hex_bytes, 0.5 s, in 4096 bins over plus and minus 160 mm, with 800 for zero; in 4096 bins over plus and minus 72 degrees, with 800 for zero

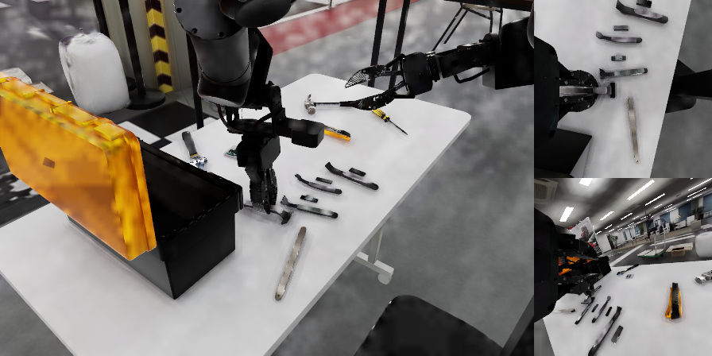R 183 343 814, -93 36 6, 33 89 -32, 33. L -5 522 654, 9 99 -5, -44 0 -90, 13. Camera 544, 0 57 82, 100 0 0

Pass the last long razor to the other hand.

800800800800800800AD884E6F254B8BD88B4C8FFF
